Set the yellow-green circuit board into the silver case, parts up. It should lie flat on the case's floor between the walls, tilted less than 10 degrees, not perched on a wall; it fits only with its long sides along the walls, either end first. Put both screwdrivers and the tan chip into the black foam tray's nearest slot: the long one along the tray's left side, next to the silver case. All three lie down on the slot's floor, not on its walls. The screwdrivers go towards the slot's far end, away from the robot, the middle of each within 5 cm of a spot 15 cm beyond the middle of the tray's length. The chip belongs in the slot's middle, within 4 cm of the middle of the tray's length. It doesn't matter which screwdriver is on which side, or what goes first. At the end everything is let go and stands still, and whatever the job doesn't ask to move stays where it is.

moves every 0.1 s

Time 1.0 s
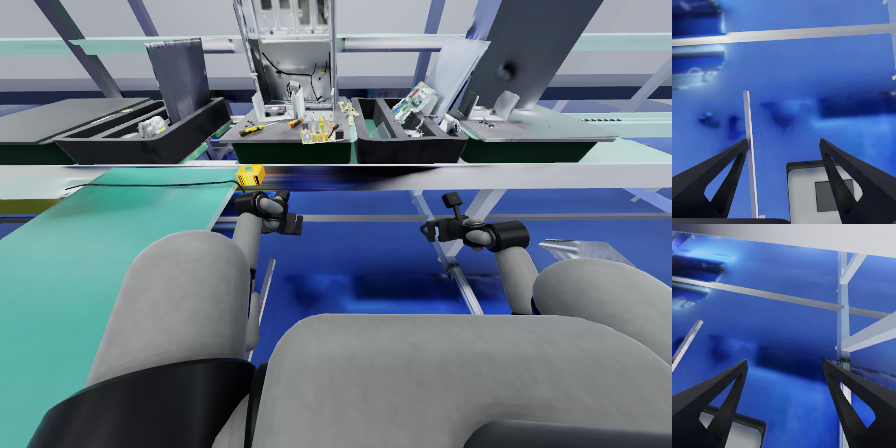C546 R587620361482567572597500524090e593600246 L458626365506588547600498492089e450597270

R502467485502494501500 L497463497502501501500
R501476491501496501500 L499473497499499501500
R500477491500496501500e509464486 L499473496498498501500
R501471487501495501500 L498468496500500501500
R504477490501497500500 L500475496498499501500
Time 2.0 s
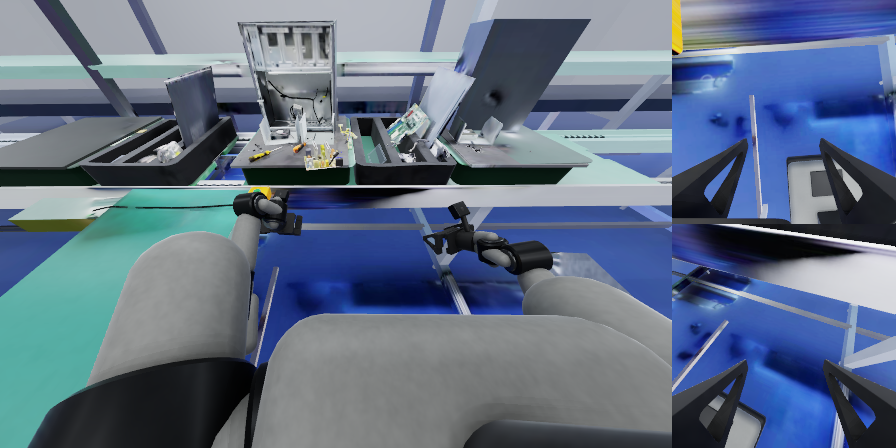C546 R582623358467560573592501540090e595600238 L454628368506587548600498492089e446601273

R505477491 L500475496498499501500
R500477491500496501500 L500472496498498502500
R500471487500494502500 L499468496500500501500
R504477491501497500500 L501475496498499501500
R501476491501496500500 L501472496497498501500
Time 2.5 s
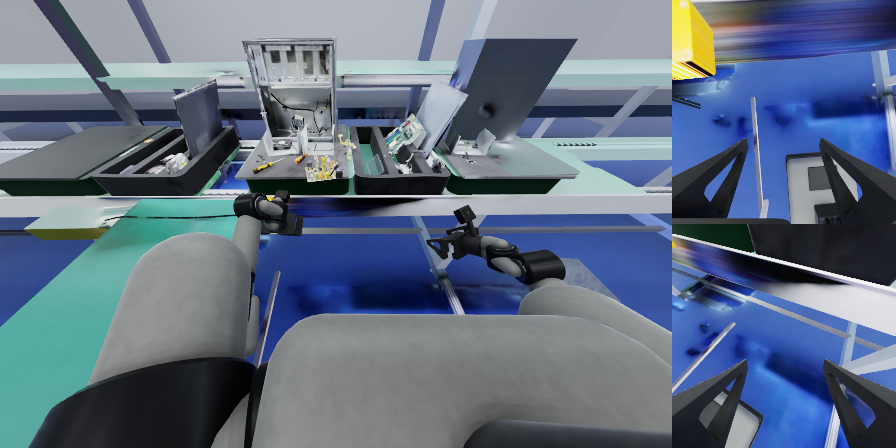C546 R582620351461557572588501547090e598593229 L455624364506587549600498492089e447597269

R501471487501495501500 L500467496500500501500
R505476491501497500500 L501475496498499501500
R500476491501496501500e505461491 L501472496497498502500
R500471487500495501500e506460488 L499468496500500501500
R503477491500497500500 L501475496498499501500
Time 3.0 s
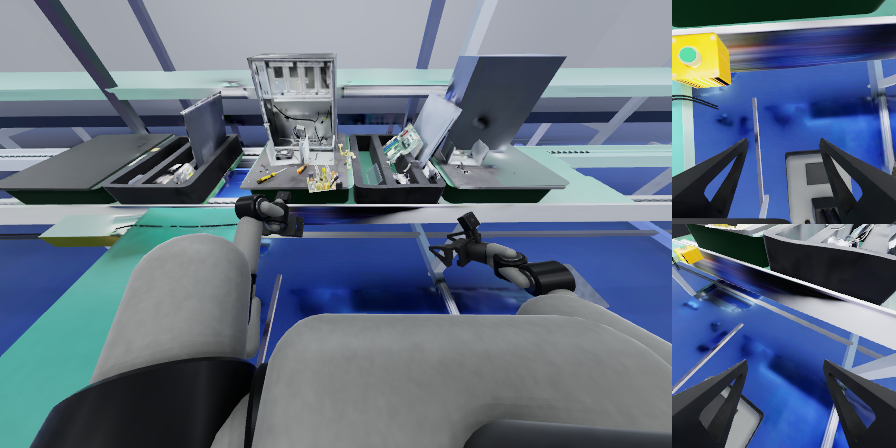C545 R583620350454554571584500555090e601590228 L456624365505587549600498493089e449598270

R501476491501496501500 L501472496497498501500
R501471486501494501500 L499468496500500501500
R504477491501497500500 L501475495498499501500
R501477491501496500500 L501472495498498501500
R502473484501495501500 L499468496500500501500
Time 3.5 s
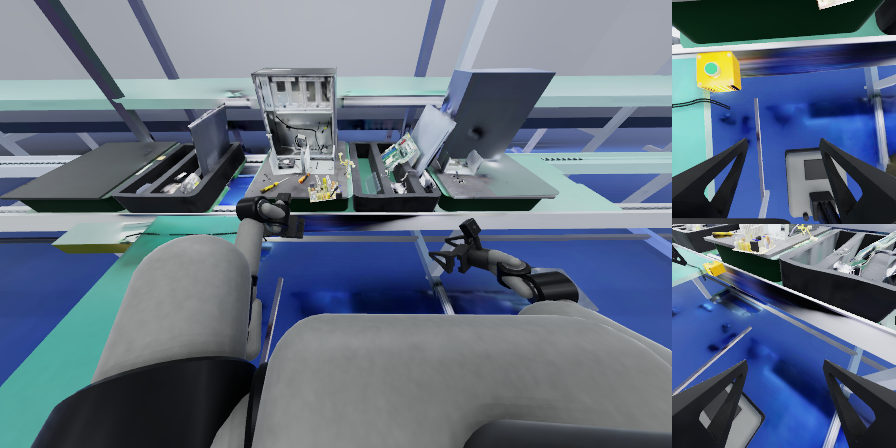C546 R582623344447550569579500561090e600591223 L457627364506587549600498493089e449600269

R504478489501497500500 L501475496498499501500
R501481487500497501500 L501472496497498502500
R501478481500493501500 L500467496501500501500
R504482486501494500500 L500475496498499501500
R502486484500493501500 L501473496497499501500
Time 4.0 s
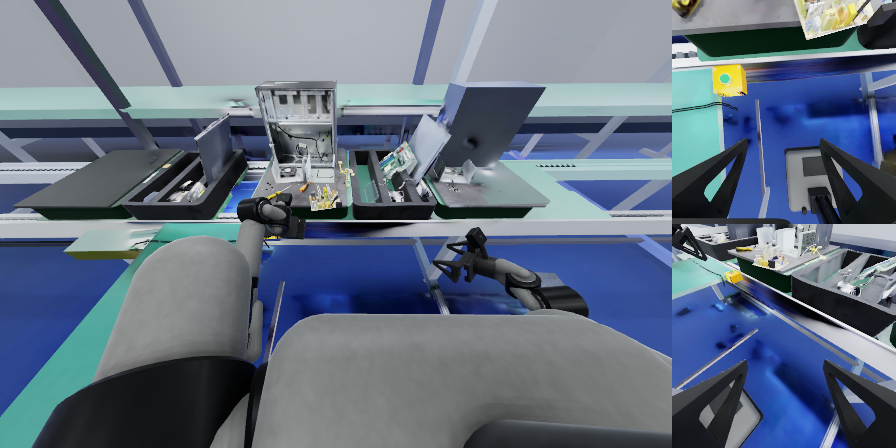C545 R585626336440547566574499568090e600591215 L460627362506587549600498491089e452600267

R499483477500490502500 L500467498500498501500
R501479473501489502500e490471488 L501460500503499501500
R501481471501489503500e487483487 L500459508509499501500
R502481471501490503500 L498461514515498500500
R502490481500494502500 L497477510512499500500
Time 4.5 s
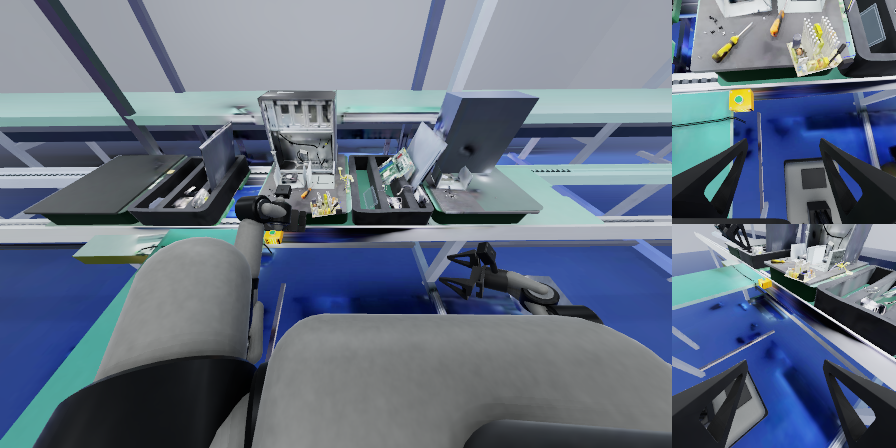C546 R581627325427542553558499581090e595592211 L458620366506579561600498493089e449602266

R500493481500494502500 L497482508511499501500
R499488476501491503500e484505491 L497475513515499500500e505503492
R502492481501494502500e481509494 L498479510511500500500e509504495
R501493485501495502500 L498482508509499499500
R501490485501494501500 L500481510511499499500
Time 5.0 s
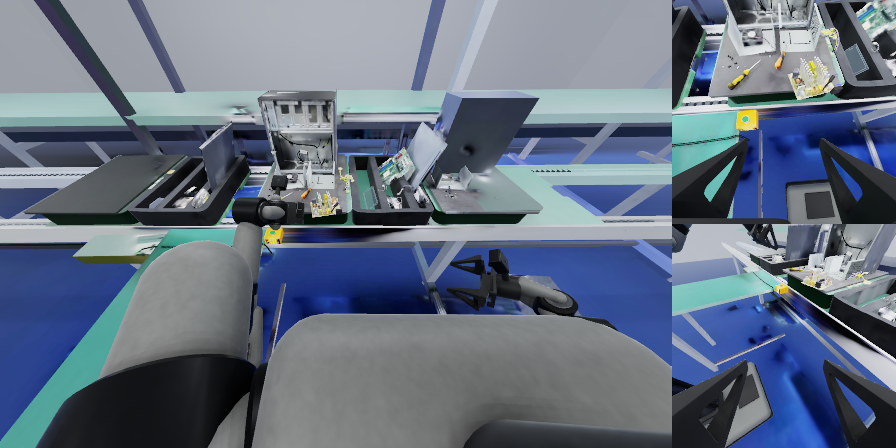C546 R579623316419538544547500588090e590594208 L458610372506566575600499492089e450604263

R502490484501494501500 L499479510512499500500
R500495486500496501500e492501496 L499487506507499500500
R500496487500496501500e492502497 L499494502503499500500
R502495489500497501500 L498497500
R502495491500497501500 L498498499e508502498
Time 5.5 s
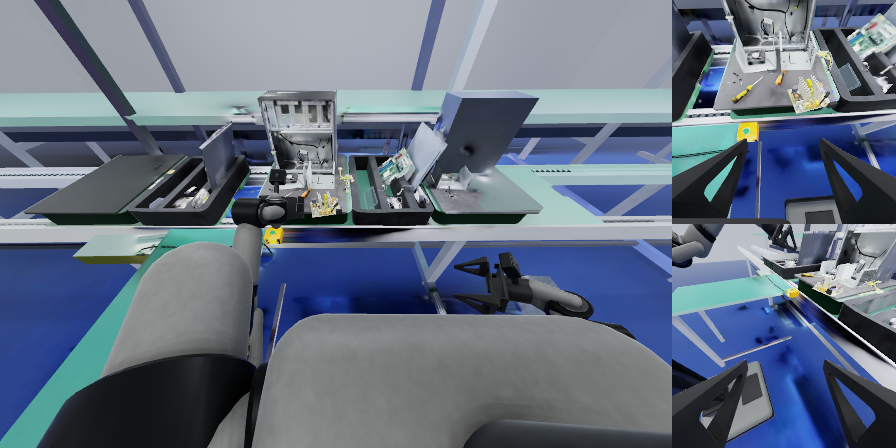C546 R579620311414536537539499592090e589594207 L458606374506559580600499493089e450604262

R501495491500497501500 L498499499e508502498
R501496491
R502497491500498501500 L500500498
R501497490500497501500 L499499499
R502497493 L498499499
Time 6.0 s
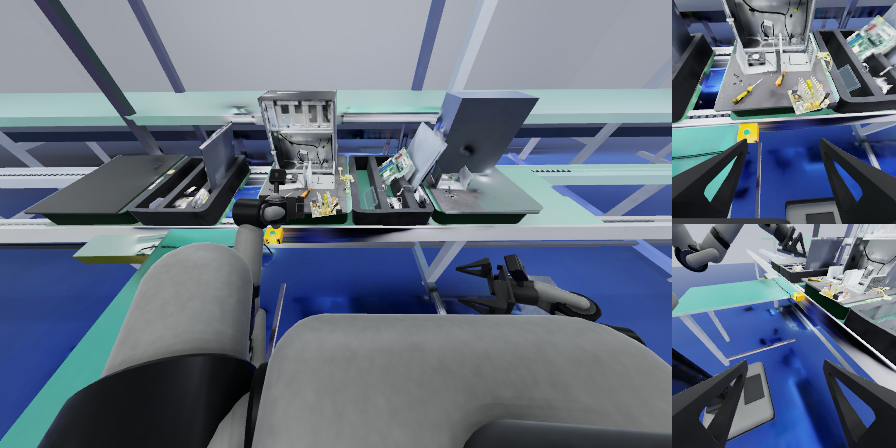C546 R578618308412534533535499594090e588594206 L458606374506559581600499493089e451605262

R503499495
R502500497
R502500497
R502500497
R502500497
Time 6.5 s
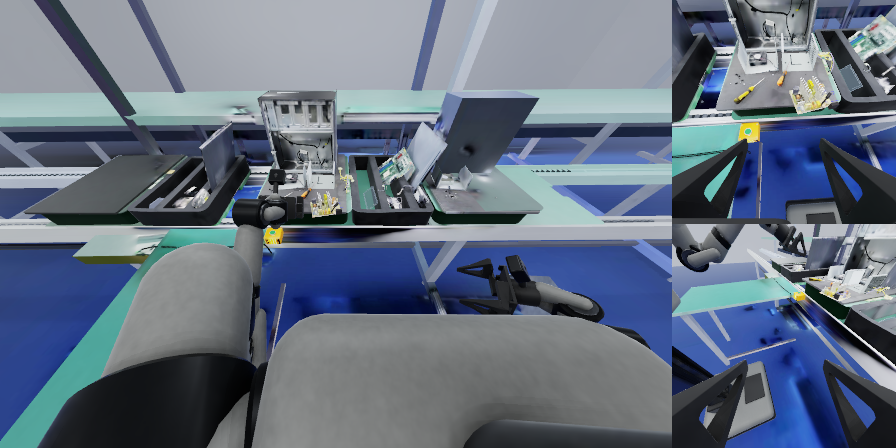C546 R579618307412535533534499594090e588593206 L457606374505559581600499494089e452605262

R501500498
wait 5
B505499500
B510498500
B515498500
B518497500
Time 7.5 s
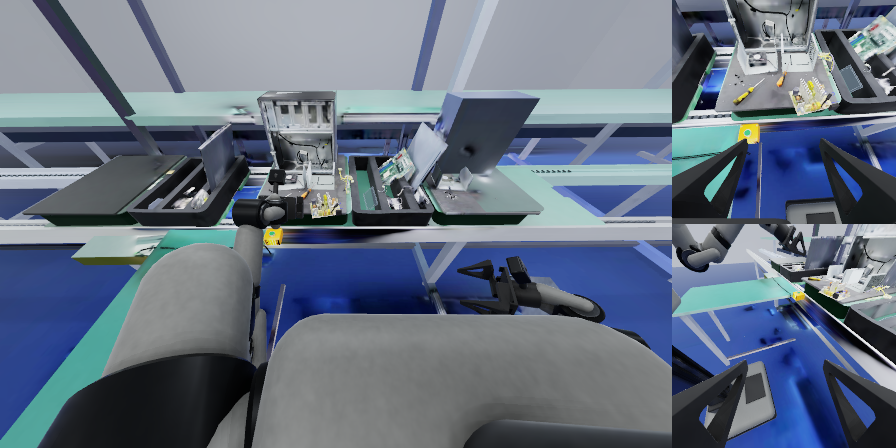C546 R579618307412535533535499594090e588593206 L457606375506559581600499494089e452605263

B519497501
B519496501
B518496500
B518496501
B518496501
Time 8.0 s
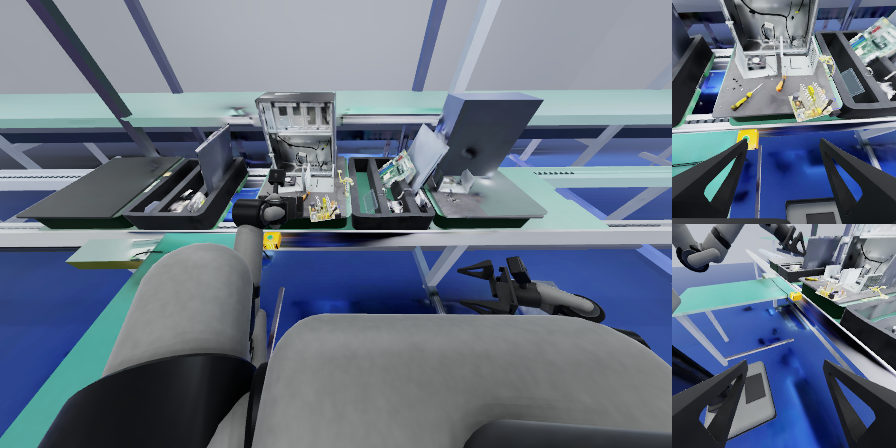C546 R582618309412535532534499594090e592594208 L460606375505559581600499494089e455605263

B519496501
B519496501
B519496501
B519496501
B518496500
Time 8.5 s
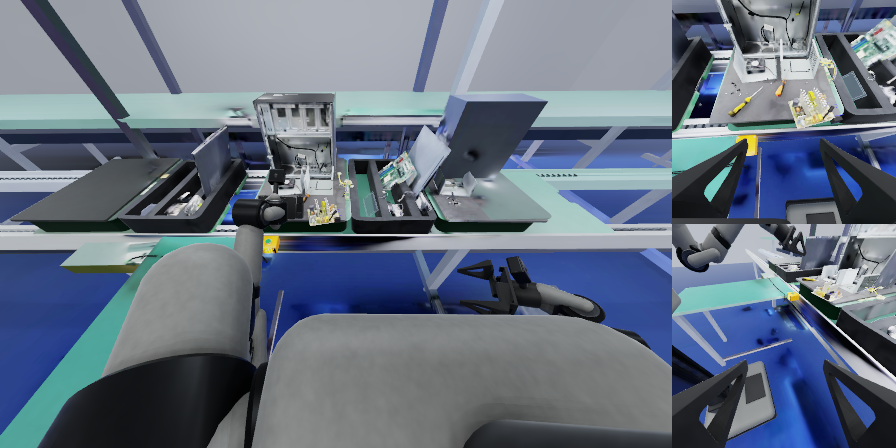C546 R581619307412535533534499594090e590594206 L459607374505559581600499494089e453606262

B518496500
B518497501
B519497501
B519497501
B519496501
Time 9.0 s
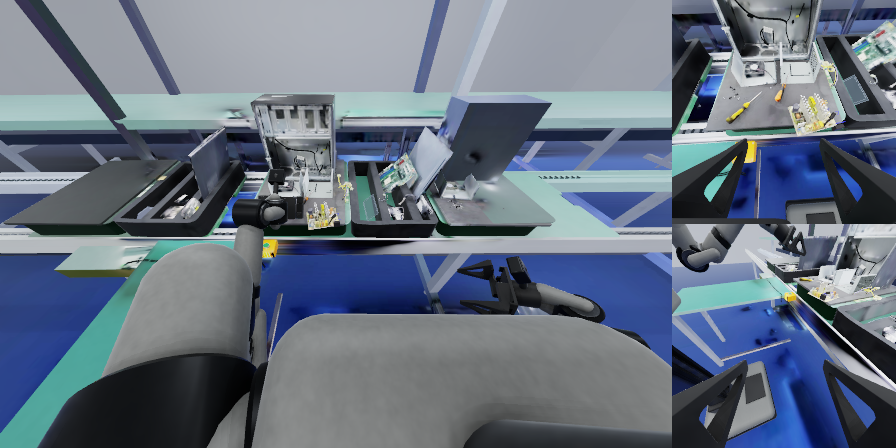C546 R580619307412535533535499594090e589595206 L458607374505559581600499494089e453606262

B519496501
B518496500
B518496500
B518496501
B519496501
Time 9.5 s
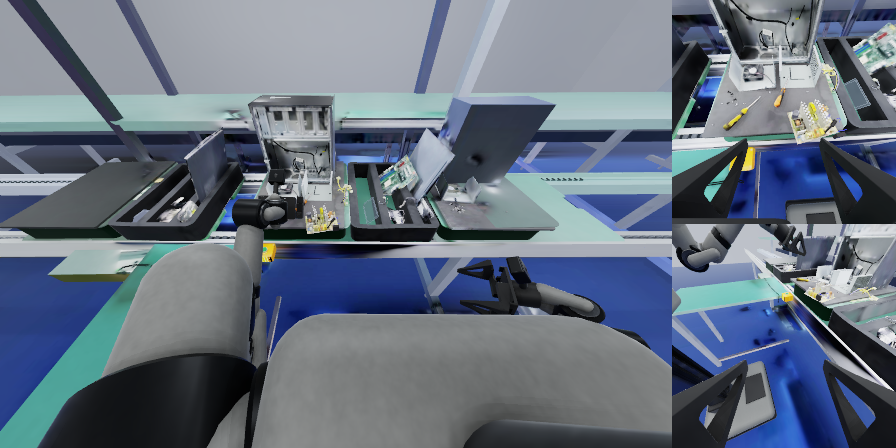C546 R581618306412535533535499594090e590593206 L460606374506559581600499493089e454605262

B519496501
B519496501
B519496501
B518496501
B518497500
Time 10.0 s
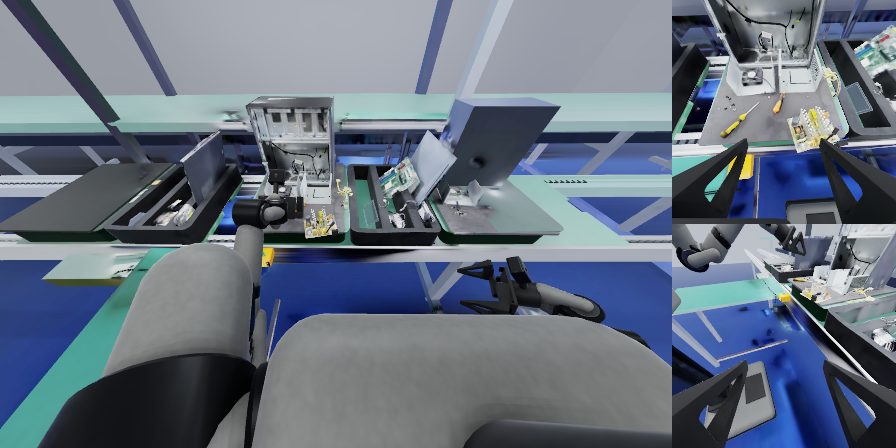C546 R581619310412535532534499594090e591595209 L459607376505559581600499494089e454606264

B518497500
B518497501
B519496501
B519496501
B519496501
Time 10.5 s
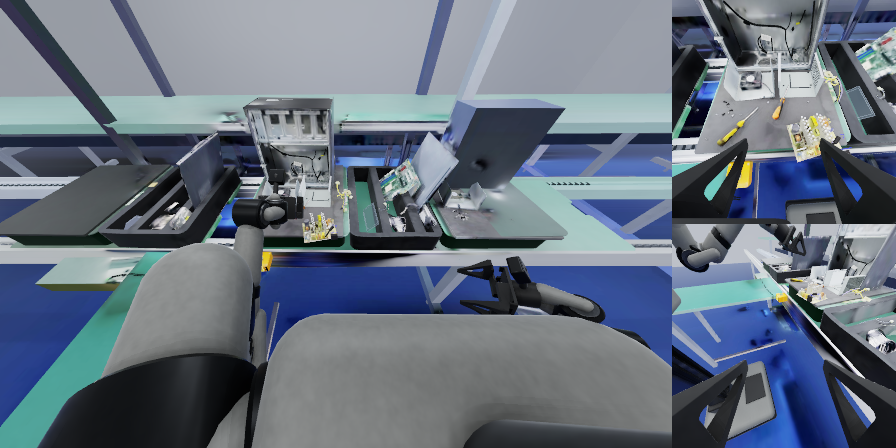C546 R577618311412535533535499594090e585593210 L456605379506559581600499493089e450605267

B519496501
B519496501
B518496501
B518496500
B518496500
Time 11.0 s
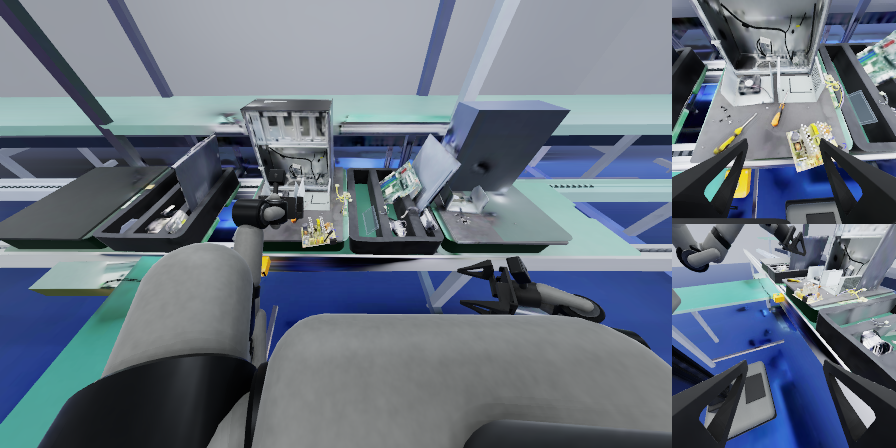C546 R577613308412535533535499594090e586588207 L456601376506559581600499493089e450600264

B519496501
B519496501
B519496501
B519497501
B518497500
